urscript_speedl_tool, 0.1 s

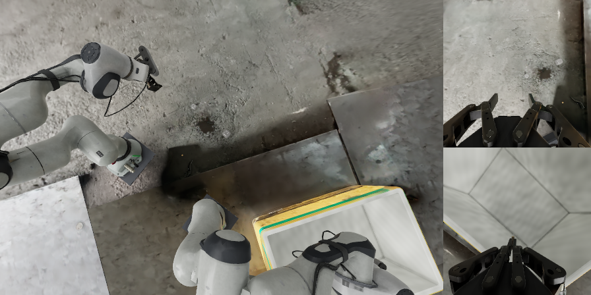R 464 879 -293, 2 100 3, -50 3 -87, 6. L -313 873 470, 27 93 24, 44 10 -89, 76. Camera 1274, 0 99 16, 100 0 0

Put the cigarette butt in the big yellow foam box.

speedl(in_tool([0.157, 0.098, 0.223, 0.04, 0.00, 0.00]), a=5) # right
rq_move(255) # right
speedl(in_tool([0.050, 0.050, 0.251, -0.25, -0.24, 0.81]), a=5) # left
rq_move(46) # left
